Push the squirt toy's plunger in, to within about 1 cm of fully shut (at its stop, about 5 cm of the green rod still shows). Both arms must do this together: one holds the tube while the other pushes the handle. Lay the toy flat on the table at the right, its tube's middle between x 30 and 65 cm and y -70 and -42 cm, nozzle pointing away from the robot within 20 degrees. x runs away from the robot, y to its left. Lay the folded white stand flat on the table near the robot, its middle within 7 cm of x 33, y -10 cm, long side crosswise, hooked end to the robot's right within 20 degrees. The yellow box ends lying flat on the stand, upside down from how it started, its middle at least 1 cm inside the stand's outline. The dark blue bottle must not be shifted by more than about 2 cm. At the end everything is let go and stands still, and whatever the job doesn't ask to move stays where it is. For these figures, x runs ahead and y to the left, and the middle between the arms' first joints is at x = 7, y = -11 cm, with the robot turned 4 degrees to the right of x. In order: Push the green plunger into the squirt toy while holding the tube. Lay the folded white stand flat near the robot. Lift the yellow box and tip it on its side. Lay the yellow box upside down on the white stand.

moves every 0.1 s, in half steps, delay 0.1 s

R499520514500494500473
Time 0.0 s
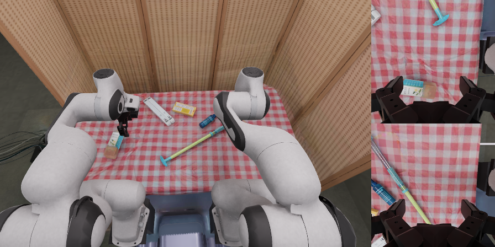C556 R554701381500600499501499400085e553616263 L431702378501600497501497400085e428616262

R498538528500488500473
R495564546500480500477
R495584556498474500486
R495594560496472500495
R496596562496472500500
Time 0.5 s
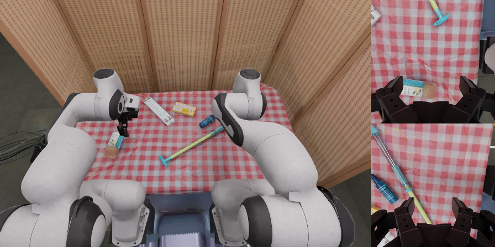C556 R553707386500600501509501400058e554614269 L431702378501600497501497400085e428616262

R498596564496472500500
R500594564496472500500
R500594566496470500500
R500592570496470500500
R500590572496470498500
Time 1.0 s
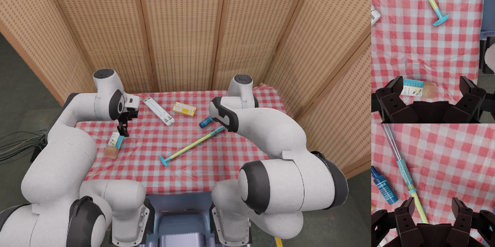C556 R552722396499600501524501403058e554609287 L431702378501600497501497400085e428616262

R500590574496470498500
R500592574496470498500
R500592574496472500500
R500596572496474500500
R500600568496476500500
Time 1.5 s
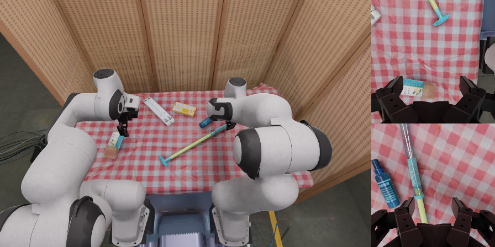C556 R551737406500600500540500408058e554608308 L431702378501600497501497400085e428616262

R498602566498476500500
R497602556498482500500
R497596548498486502500
R496584538498490502500
R496572534498492502500
